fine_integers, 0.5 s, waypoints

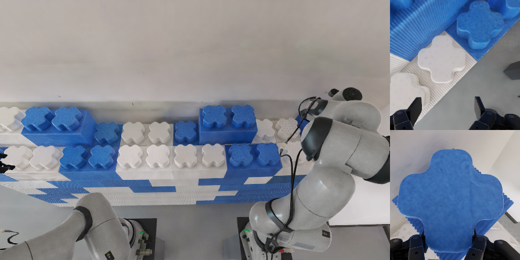R 537 -686 1073, 29 -26 -92, -67 -74 -1, 57. L 305 847 1078, 22 -21 -95, -70 -71 0, 78. Camera -80 21 2019, 50 -3 -86, -2 -100 2
53705,-68588,107264,27533,-10635,5633,5669,30536,84712,107818,27693,-11390,4395,7809

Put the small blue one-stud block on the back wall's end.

53563,-68402,107176,27480,-10703,5519,7842,30500,84730,107839,27710,-11433,4393,7809
